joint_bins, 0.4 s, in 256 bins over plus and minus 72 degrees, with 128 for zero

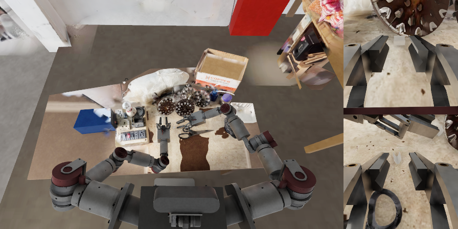R joints 152 -79 -119 -28 86 76 -84, 445 -17 41, -7 78 -63, 100 7 -2, 28. L joints 43 103 20 -52 7 86 -125, 498 92 21, 92 5 -39, 5 -100 0, 28. Camera -2 38 1191, 42 0 -91, 0 -100 1

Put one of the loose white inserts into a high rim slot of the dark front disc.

127 127 132 129 124 128 127 82 129 130 129 133 127 127 126 84
